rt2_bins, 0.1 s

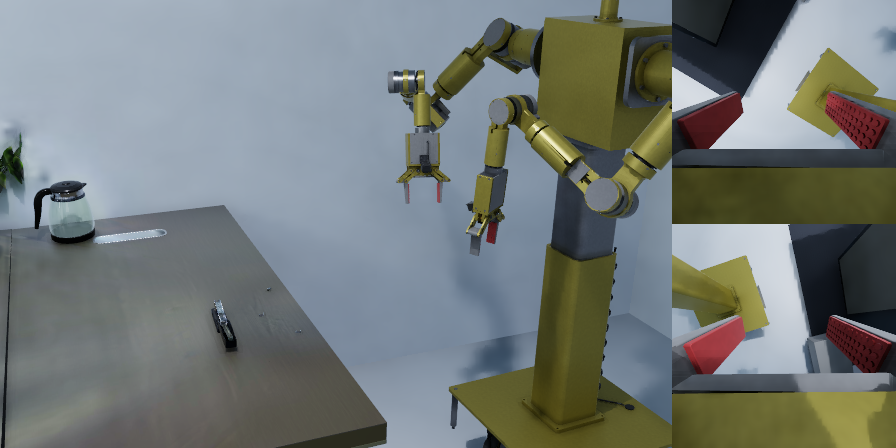R 356 -263 168, 8 25 -96, 96 -29 0, 83. L 380 81 160, 3 -6 -100, -84 -53 0, 83. Base. Camera 1397 1575 872, -36 -87 -34, -92 39 0

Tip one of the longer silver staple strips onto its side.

0 128 128 128 128 128 128 0 128 128 128 128 128 128 0 132 128 128
